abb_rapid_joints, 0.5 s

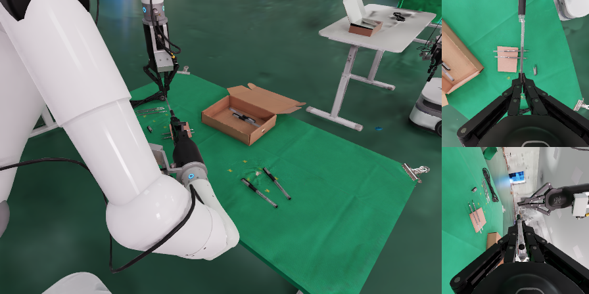R joints 31 -55 -33 44 -17 -80 -139, 307 -36 174, 50 87 0, 13 -7 99, 8. L joints -136 77 103 -77 79 84 -36, 388 105 182, 0 1 -100, -87 49 0, 2. Camera -136 -627 663, 58 52 -63, 67 -74 0
T_ROB_R: MoveAbsJ [31.3,-54.7,-33.4,44.1,-16.5,-79.9,-139.2], vmax, fine, tool0;
T_ROB_R: g_MoveTo 8.0;
T_ROB_L: MoveAbsJ [-135.7,77.3,102.5,-77.3,78.9,83.6,-35.9], vmax, fine, tool0;
T_ROB_L: g_MoveTo 1.9;

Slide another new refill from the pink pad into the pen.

T_ROB_R: MoveAbsJ [32.6,-52.2,-41.6,47.4,-9.3,-76.1,-103.0], vmax, fine, tool0;
T_ROB_R: g_MoveTo 0.0;
T_ROB_L: MoveAbsJ [-135.6,77.2,102.3,-77.2,78.8,83.6,-35.7], vmax, fine, tool0;
T_ROB_L: g_MoveTo 0.0;
